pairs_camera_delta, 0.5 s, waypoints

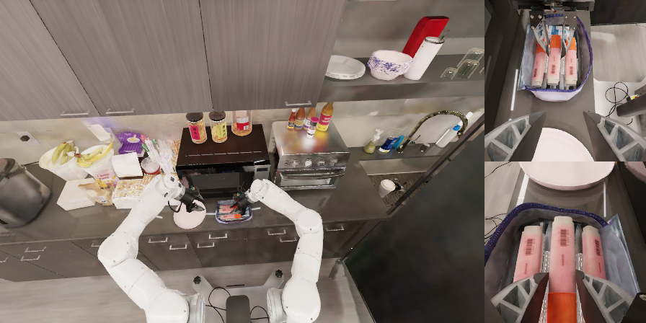R -65 285 1213, -66 55 51, -9 -73 67, 24. L -209 239 1109, 58 51 64, 10 73 -67, 37. Camera 1129, -1 -67 -74

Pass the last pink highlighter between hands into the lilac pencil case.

R: position x=+4 y=-18 z=-19 rotation rx=+0.1 ry=+0.1 rz=+0.0 grip=+15 | L: position x=+1 y=+0 z=+0 rotation rx=+0.1 ry=+0.0 rz=+0.0 grip=+1
